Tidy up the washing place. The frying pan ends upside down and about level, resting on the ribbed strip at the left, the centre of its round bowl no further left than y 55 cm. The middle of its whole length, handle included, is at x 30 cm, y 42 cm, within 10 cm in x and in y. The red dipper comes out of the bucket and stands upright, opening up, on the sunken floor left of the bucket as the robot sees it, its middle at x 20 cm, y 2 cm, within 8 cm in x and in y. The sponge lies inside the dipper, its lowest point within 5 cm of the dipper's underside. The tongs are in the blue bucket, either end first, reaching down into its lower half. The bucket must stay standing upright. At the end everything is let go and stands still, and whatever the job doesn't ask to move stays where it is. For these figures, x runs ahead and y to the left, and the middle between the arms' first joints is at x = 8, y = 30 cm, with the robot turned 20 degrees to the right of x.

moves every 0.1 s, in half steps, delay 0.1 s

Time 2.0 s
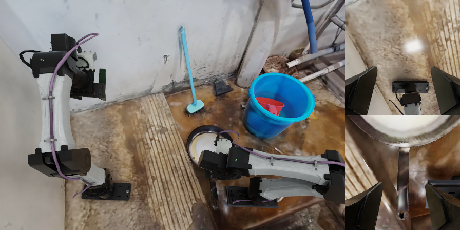C557 R555706311501593538600501495067 L433646366503588548600499496087

R508506503505504495500
R510502503505504495500
R512502502505502493500
R514502502505502493500
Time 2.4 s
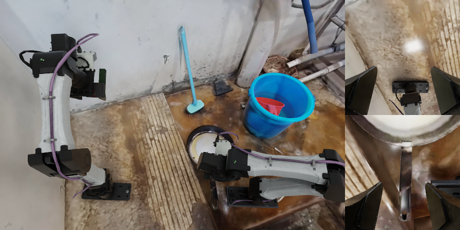C557 R554706311501592539600502494067 L433646366503588548600499496087

R515502504505502493500
R515502504503502494500
R514502502503502494500
R514502502503502494500
R514502502503502494500
R514502502503502494500
R514502502503502494500
R514502502503500494500
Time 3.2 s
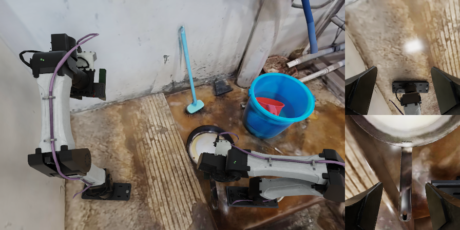C557 R554706312501592539600502493067 L433646366503588548600499496087

R514502500503500494500
R512502500
R512502498
R512502498
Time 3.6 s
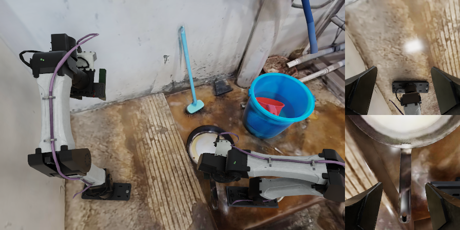C557 R555706312502591541600501493067 L433646366503588548600499496087

R510502499
R510500499
R510500499
R510500499
R510500499
R510500499
R510500499
R510500497
R490516497495496505500
R470530500492494513500
R470558504490498513500
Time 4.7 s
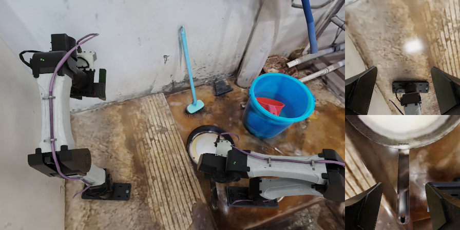C557 R556708312503591540600500493067 L433646366502588548600499496087

R471574508487500512500
R470578506489500511500
R464572505494498515500
R462564503496496517490
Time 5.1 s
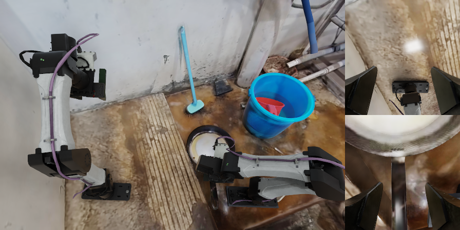C557 R557721312507593537600496491067 L433646366502588548600499496087

R466562502496496517490
R472552500496496515483
R476544499495496511489
R478530499495496511489
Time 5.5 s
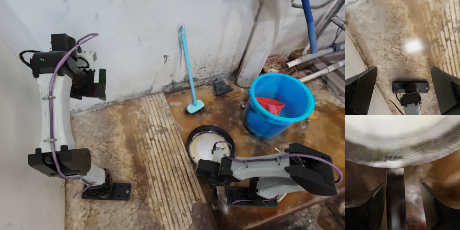C557 R558730312507593536600496491047 L433646366502588548600499496087

R479522497495496509500
R481512496495496509500
R483508496495498509500
R483504496495498509460
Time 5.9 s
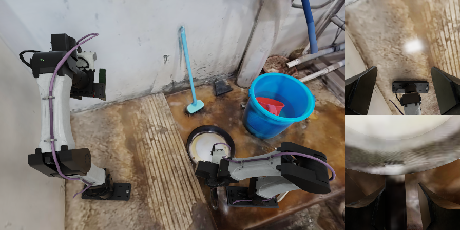C557 R558733312507593536600496491043 L433646366502588548600499496087

R483504496495498509460
R487502496495498505476
R496502497494498503478
R496502497494498503478
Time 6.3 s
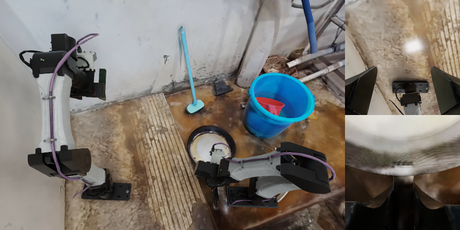C557 R556733312504593536600499492024 L433646366502588548600499496087

R496502497494498503478
R496502497
R496502497
R496502497
R496502497
R496502499
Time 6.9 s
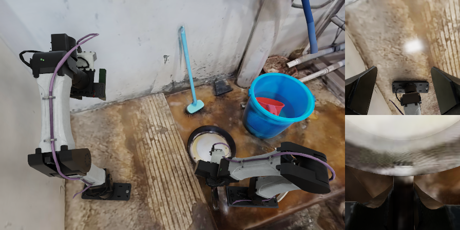C557 R556733312504594535600499492024 L433646366502588548600499496087

R496502499
R496502499
R496500499
R496500499
R496500499
R496500499
R496500499
R496500499
R496500499
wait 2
R486480504493508505490 L526500517507508495500
R477458507483516508490 L551500534515516492500
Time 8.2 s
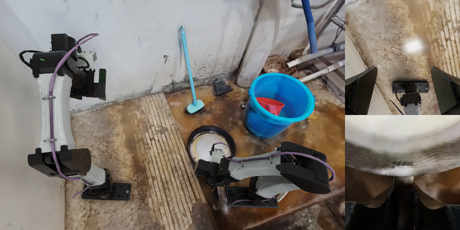C557 R556733312504594533600499492024 L433646366503588548600499496087

R469448508479520511490 L562498542519520490500
R463434509477526513490 L575490549526522485494
R465426507475528513490 L580484554530522480494
R468428504475526513490 L577480549530520480500
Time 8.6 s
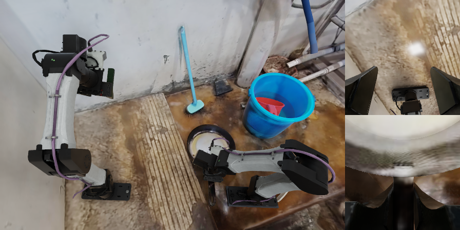C557 R551727314501598522598502483024 L442649373511585552599497484082

R468424504474528513490 L581474548533522478500
R470422504474530513490 L587470549535522477500
R474426501475530511490 L580468544533522478500
R470426502474532513490 L586464541533524478495
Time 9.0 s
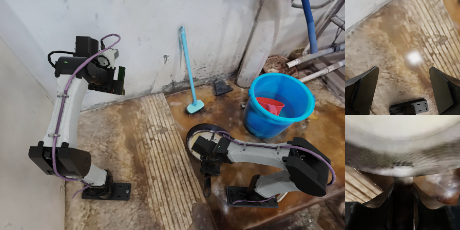C557 R546718317496599511595507471024 L453650380523578558596493472082

R468424502470534514490 L590460539535524475495
R472432504474532513490 L582462530531522476500
R471432508472534514490 L588458525533524474500
R469432508470534516490 L594452522535528473500
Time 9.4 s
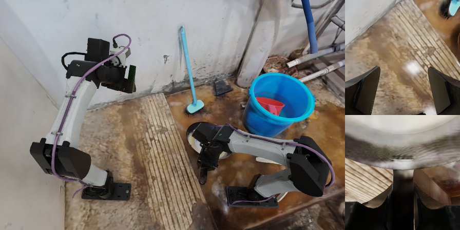C557 R541709320488599502591512459024 L463651386534570562591490461078

R470436506472532514490 L585452515531526476500
R467434506470534516490 L590448511531528474500
R463428509468534518490 L596448506531528472500
R465434511472532518490 L587452499529526474500
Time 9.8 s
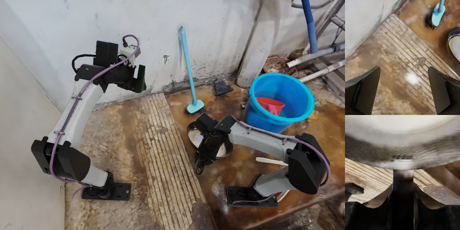C557 R537702324479598494583514447024 L476650388548561563585488448078

R463430513473534522490 L590448494529528472500
R462426515471534524490 L594442492530530470500
R462428515473532522490 L586440491529528472500
R462424521471534524490 L590438482529530472500
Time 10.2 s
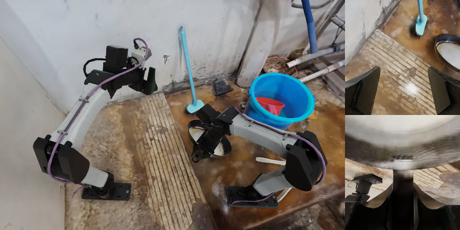C557 R533695328469594489574516435024 L488650388560552561576486436078

R463420523469534528490 L592438478530532470500
R468424518473530526490 L580442476527528472500
R473422522471532528490 L581440467527530472500
R475416525470534530490 L584434463528532470500
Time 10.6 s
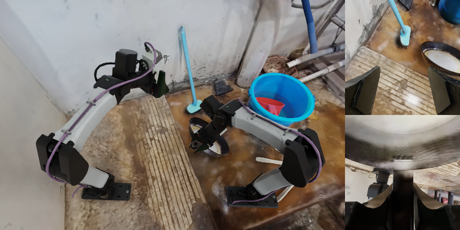C557 R530689333458590486563517424024 L500649386571542556566486426078

R477422523471530528490 L572436463527530472500
R481420529471530528490 L573436454526532470500
R486416530470530530490 L574434446526534468500
R489420528471528528490 L564436447524532471500
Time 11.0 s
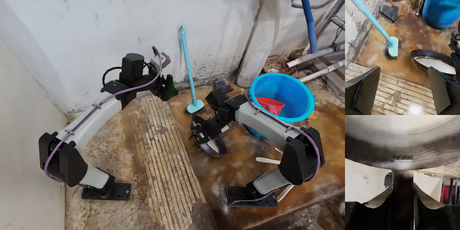C557 R530682339447583484550516415024 L511648382582531548554487417078

R492416531472530530490 L565432439524534471500
R494410533472530532490 L564430433524534471500
R492414531476528529490 L558434434523532473500
R494410535476528531490 L558436430523534473500
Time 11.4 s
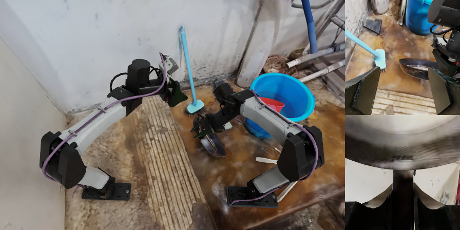C557 R532676345437576484536510407024 L521646374590521537540489409078

R492410535478526533490 L554438435522532471500
R492410535478526533490 L552440433521532473500
R489422524481518529490 L536442447517524478500
R488424518483516526490 L528444454515520478500
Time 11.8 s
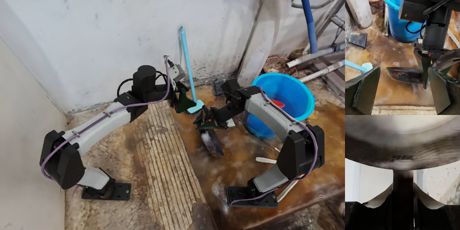C557 R533671351429570487524506403024 L529643367596512526527492404078

R488424518485514526490 L525452458514518480500
R490424519485514526490 L525458457512520482500
R490426517487514526490 L523458459512518484500
R490430513489512524490 L520462465510516485500
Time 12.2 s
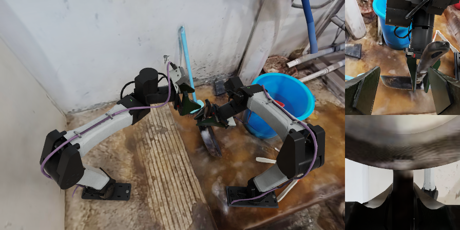C557 R534668353425566489518503402024 L532640363598506521521496402078

R487432512489510524490 L518468467508514487500
R487430512491510523490 L516474470507514489500
R488428514493510523490 L516476470505514489500
R488428516493508523490 L517478472505514489500
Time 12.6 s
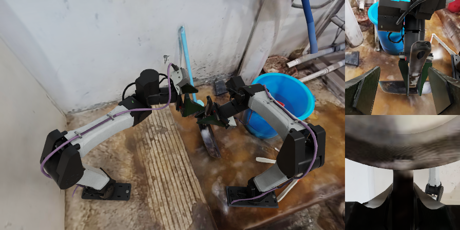C557 R534667354424564489514499401024 L534638361598502517517498402078

R488430514495506523490 L513482476503512492500
R487434510497504523490 L510486481503510492500
R486440504497504521490 L508488485501508494500
R486442504496504519490 L506490487499508496500
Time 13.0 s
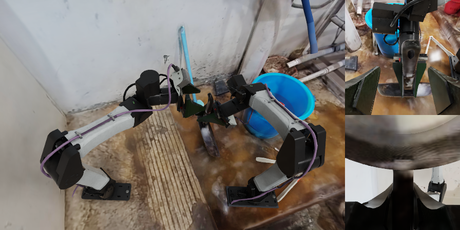C557 R534666356422562490512499401024 L535637359599500515515500401078

R486442502496504519490 L506490487499508496500
R488442502496502519490 L506490487499508496500
R488442502496502519490 L506490487499506496500
R488442502496502519490 L506488487499506496500
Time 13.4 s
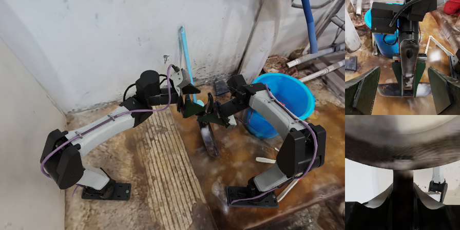C557 R534666356422562490512498401024 L535638359599500515515500401078

R486442502498502518490 L506488487499506496500
R486442502498502518490 L507488489499506496500
R486442502498502518490 L507488489499506496500
R488442502498502518490 L505488489499506496500
R488442502498502518490 L505488489499506496500
R488448502498502518490 L507488489499506496500
R490452499498502516490 L507488489499506496500
R490454499498502516490 L507488489499506496500
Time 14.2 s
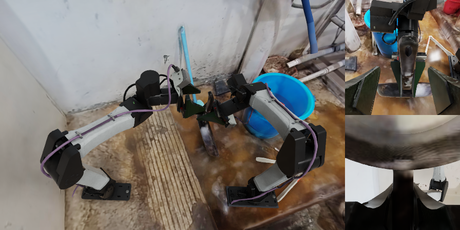C557 R534664356421561490511498401024 L535638359599500515515500401078

R492456499498500514490 L507488489499506496500
R492456497498500514490 L505488489499506496500
R492456497500500514490 L505488489499506496500
R492456499500500514490 L503488492501504496500
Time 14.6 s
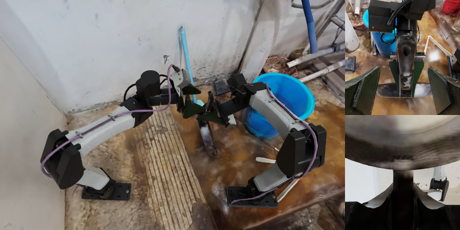C557 R534664356421561490511498401024 L536638358599500513513499401078

R492456499500500514490 L503488494
R492456499500500514490 L503490496
R492456499500500514490 L501490496
R492456499500500514490 L501492496
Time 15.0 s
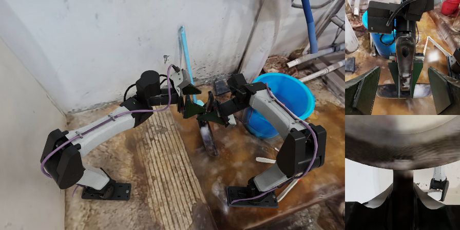C557 R533663356421560490511498401024 L536637358599499513513499401077

R492462497500500514490 L501492496
R495474495497500510490 L501492496
R497484494497500506490 L501492496
R499488496 L501492496
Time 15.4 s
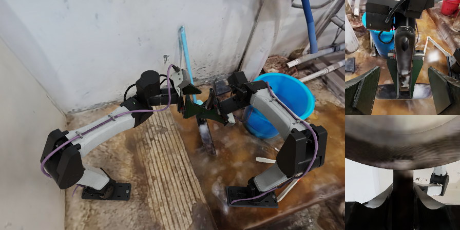C557 R532660357418557490511499401024 L536637358599499513513499401077

R499490496 L501492496
R499490496 L501492496
R499490496 L502494498
R499490496 L502496498
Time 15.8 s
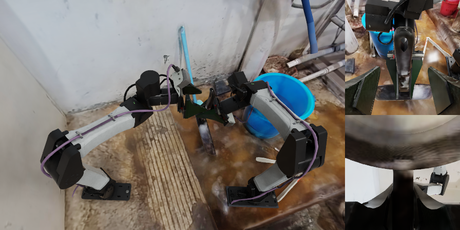C557 R532660357418556490511499401024 L536637358599499512512499401077

R499490496
R499490496
R499492496
R499494496
